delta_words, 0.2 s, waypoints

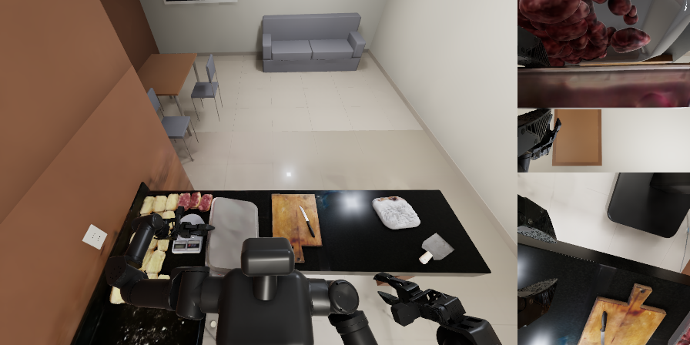R 457 957 158, -29 87 39, -24 -46 85, 49. L -259 1015 421, 99 16 3, 16 -99 -2, 47. Camera 1180, -2 79 62, 100 3 0

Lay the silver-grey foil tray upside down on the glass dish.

R right 0 tipaway 0 open 1 L left 4 down 4 near 3 tipnear 1 close 43
